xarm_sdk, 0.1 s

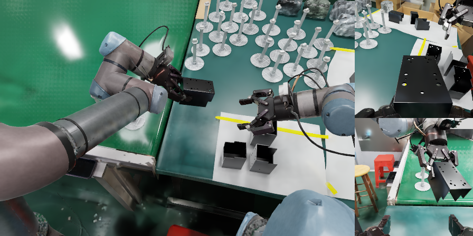R 432 -154 218, 15 85 -50, 98 -18 0, 87. L 540 6 196, -5 -73 -68, -99 -6 13, 63. Camera 9 8 880, 53 4 -85, 2 -100 -4
right.set_servo_cartesian([431.6, -154.4, 218.3, 179.9, -60.0, 79.8])
right.set_gripper_position(845)
left.set_servo_cartesian([539.7, 5.8, 195.5, 168.9, -46.0, -78.7])
left.set_gripper_position(612)

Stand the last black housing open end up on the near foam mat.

right.set_servo_cartesian([431.8, -154.5, 218.4, 179.8, -60.1, 79.8])
right.set_gripper_position(847)
left.set_servo_cartesian([477.9, -47.8, 189.0, 175.3, -56.9, -93.1])
left.set_gripper_position(226)
